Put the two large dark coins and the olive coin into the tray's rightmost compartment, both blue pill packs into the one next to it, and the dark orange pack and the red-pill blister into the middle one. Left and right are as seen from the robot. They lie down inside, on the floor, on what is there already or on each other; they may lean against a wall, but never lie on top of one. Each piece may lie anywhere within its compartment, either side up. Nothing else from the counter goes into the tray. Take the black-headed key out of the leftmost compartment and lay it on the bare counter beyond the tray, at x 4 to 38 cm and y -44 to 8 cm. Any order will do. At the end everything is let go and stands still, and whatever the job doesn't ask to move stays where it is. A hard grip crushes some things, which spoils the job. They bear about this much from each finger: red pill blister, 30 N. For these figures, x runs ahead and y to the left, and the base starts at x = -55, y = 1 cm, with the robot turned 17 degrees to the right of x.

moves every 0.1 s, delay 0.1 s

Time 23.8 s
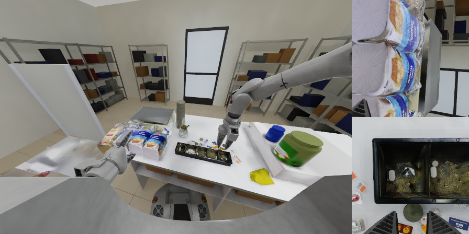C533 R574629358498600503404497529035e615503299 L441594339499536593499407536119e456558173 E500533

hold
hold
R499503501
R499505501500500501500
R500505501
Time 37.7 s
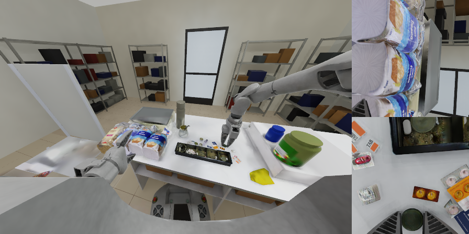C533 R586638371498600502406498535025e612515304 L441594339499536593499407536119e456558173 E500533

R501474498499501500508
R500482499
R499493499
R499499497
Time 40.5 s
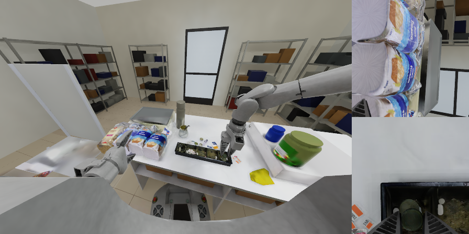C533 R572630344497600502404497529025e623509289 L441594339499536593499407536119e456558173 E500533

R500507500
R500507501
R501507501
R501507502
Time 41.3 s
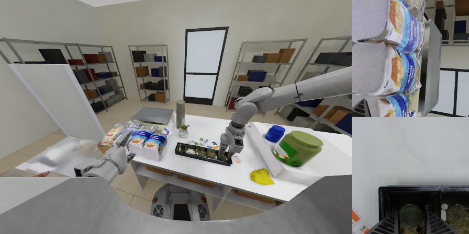C533 R572633343498600501404497528032e623510289 L441594339499536593499407536119e456558173 E500533

R500501501
hold
hold
hold
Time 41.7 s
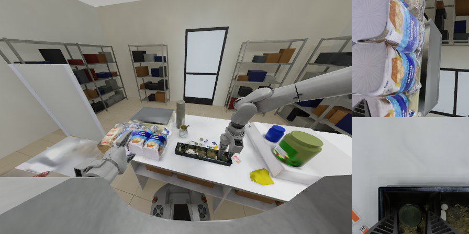C533 R572634343498600502404498528032e623510290 L441594339499536593499407536119e456558173 E500533

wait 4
R500492501
R499484501
R488480509500500501495
R479480517500500501495
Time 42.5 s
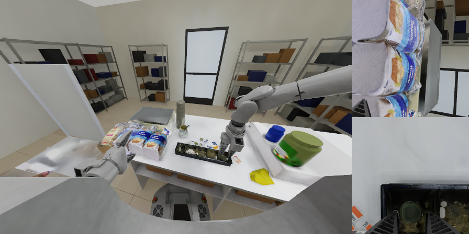C533 R571630344498600502404498528031e622509290 L441594339499536593499407536119e456558173 E500533

R475488522500500500495
R474497521
R474501520
R473502521
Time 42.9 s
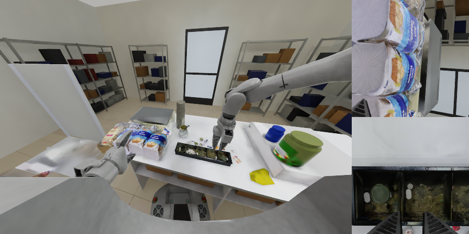C533 R561626353497600503404497528025e616506299 L441594339499536593499407536119e456558173 E500533

R475503520
R478504516e481509520
R485503510e487509513
R491508506
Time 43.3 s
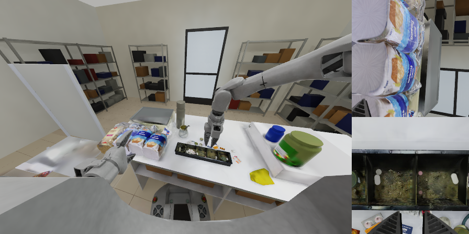C533 R552626360497600503404497527025e608507307 L441594339499536593499407536119e456558173 E500533

R492509506
R491509505
R492507504
R494505503
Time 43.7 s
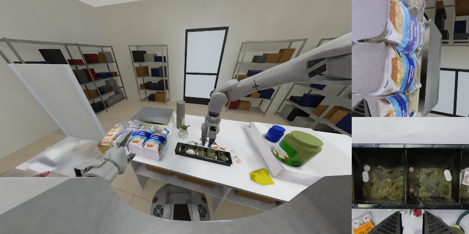C533 R549629363498600502404497527025e605510310 L441594339499536593499407536119e456558173 E500533

R496505502
R498505501
R499505500
R499505501
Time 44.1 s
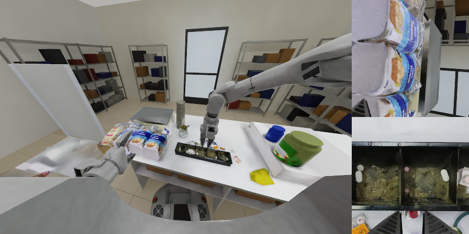C533 R548631364498600502404497528025e603511311 L441594339499536593499407536119e456558173 E500533

R500505501
R500504501
R501502501
hold
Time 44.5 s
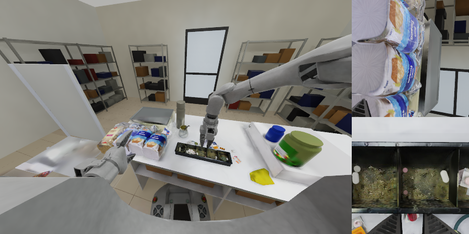C533 R547633363497600502404497528025e603512312 L441594339499536593499407536119e456558173 E500533

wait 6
R500503500
R500505500
R500506500
R500505500
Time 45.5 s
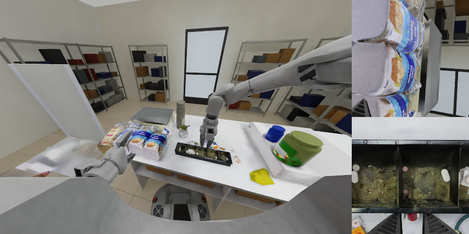C533 R547634364497600502404497528025e603513312 L441594339499536593499407536119e456558173 E500533

R500505500
R500505500
R501505500
R501504500
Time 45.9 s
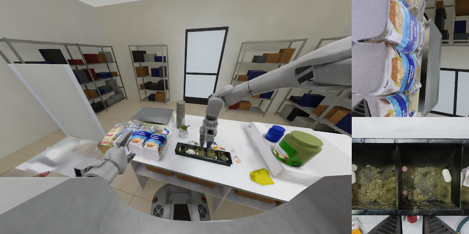C533 R547636364497600502404497528025e602514312 L441594339499536593499407536119e456558173 E500533

R500503500
R500502500
R500502500
R500502500
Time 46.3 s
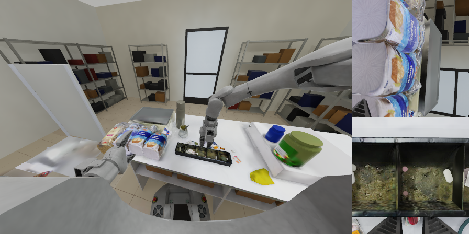C533 R547637364497600502404497528025e602514312 L441594339499536593499407536119e456558173 E500533

R500503500
R500503500
R500500500
hold
R500499500
R500498500
R500497500
R500498499
R500499499
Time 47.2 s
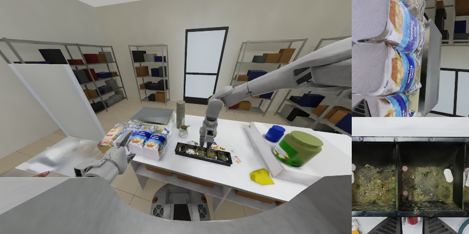C533 R547637364497600502404497528025e602515312 L441594339499536593499407536119e456558173 E500533

R500501500
R502501500500500500505
R504501499500500500505
R504501498500500500510
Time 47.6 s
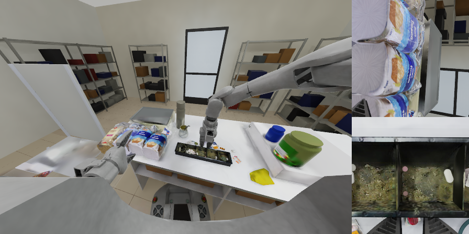C533 R548637364497600502404497528027e602515312 L441594339499536593499407536119e456558173 E500533

R503500498500500500508
R502499499500500500505
hold
R500496500
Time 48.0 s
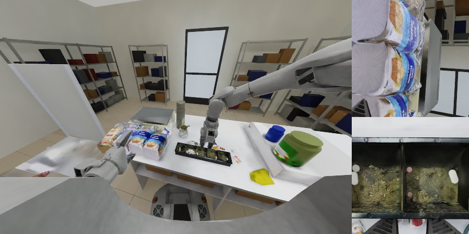C533 R549638363497600502404497528035e603515312 L441594339499536593499407536119e456558173 E500533

R499493500
R498493501500500500492
R495495501500500500492
R494496501500500501492
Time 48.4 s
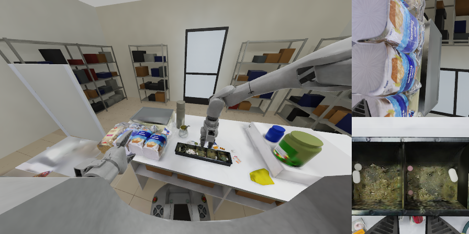C533 R549636364498600502404497528030e603514312 L441594339499536593499407536119e456558173 E500533

R495497501
R497497501
R498497500
R498497500
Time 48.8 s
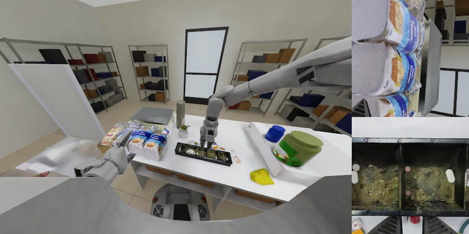C533 R548636364498600502404497527025e603514312 L441594339499536593499407536119e456558173 E500533

R497498500
R497499500
hold
hold
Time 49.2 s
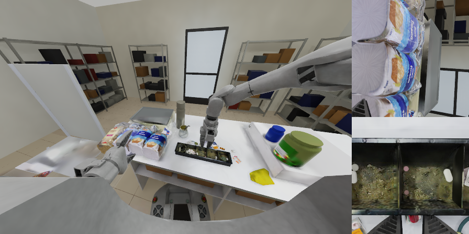C533 R548636364497600502404497528025e603514312 L441594339499536593499407536119e456558173 E500533

hold
R500501500499500499505
R501502500499500499505
R502504499
R502504498
R502504499
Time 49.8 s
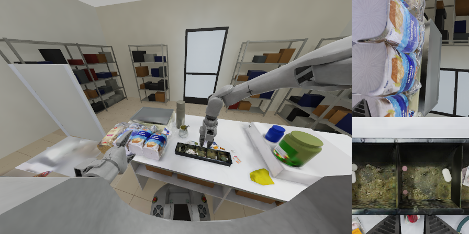C533 R547636364497600502404497528028e602514312 L441594339499536593499407536119e456558173 E500533

R502504499
R502504500
R502504500
R503504500
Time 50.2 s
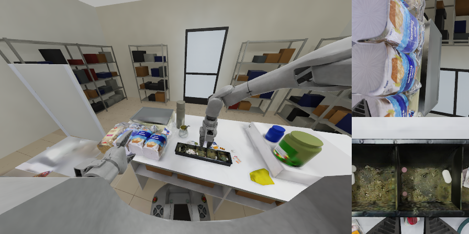C533 R547636364497600502404497528028e602514312 L441594339499536593499407536119e456558173 E500533

R503504500
R503505500
R503505500
R503505500
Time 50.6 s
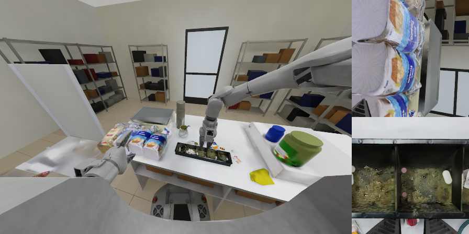C533 R547637363497600502404497528028e602515313 L441594339499536593499407536119e456558173 E500533

R503504501
R503504501
R503505501
R503505501
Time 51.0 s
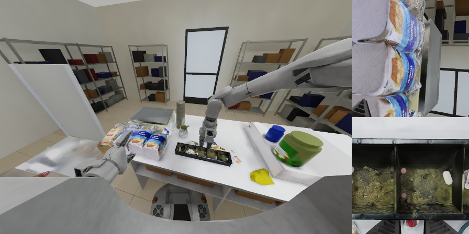C533 R547638363497600502404497528028e602515313 L441594339499536593499407536119e456558173 E500533

R500500500
hold
R500499500
R501500500
R501501500
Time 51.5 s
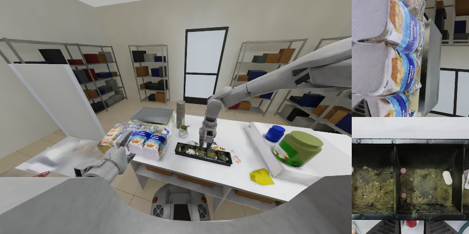C533 R547638363498600502404497528028e602515313 L441594339499536593499407536119e456558173 E500533

R501503500
R501503500500500500507
R501503500500500500507
R502503500500500500510
R503503500500500500508
R504503499500500499505
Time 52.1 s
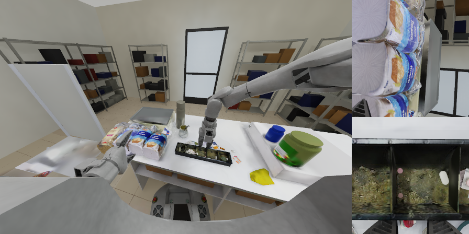C533 R546638364496600502404496528037e602515313 L441594339499536593499407536119e456558173 E500533

R505503499
R504500499
R504497499
R504497499499500499492
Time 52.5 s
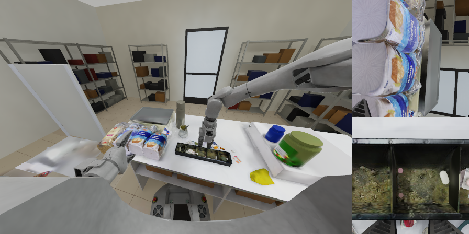C533 R546637364497600502404496528039e602515313 L441594339499536593499407536119e456558173 E500533

R503498500499500500492
R502499501500500500488
R501500501500500500493
hold
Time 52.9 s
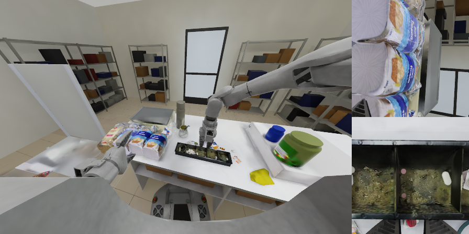C533 R547637363497600501404497527026e602515313 L441594339499536593499407536119e456558173 E500533

hold
hold
hold
R501501500500501499500
hold
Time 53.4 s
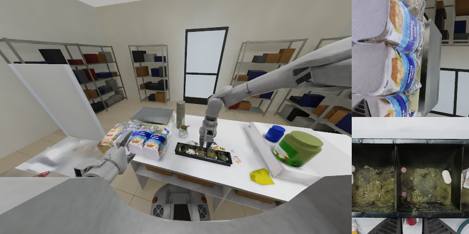C533 R547637364497600501404497528024e602515313 L441594339499536593499407536119e456558173 E500533

R500502500
R500503499
R500503499
R500502500
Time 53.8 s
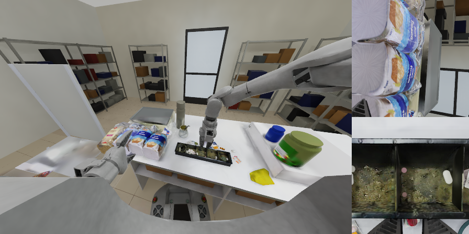C533 R547637363498600501404497528024e602515313 L441594339499536593499407536119e456558173 E500533

R501502501
R501503501
R501503501
R501503501
R501503501
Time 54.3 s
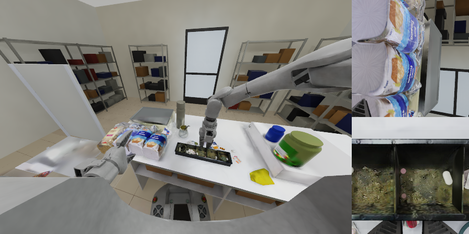C533 R547638363498600501404497528024e601515313 L441594339499536593499407536119e456558173 E500533

R501503501
R502503501
R500500500
hold
R500499500
R501498500
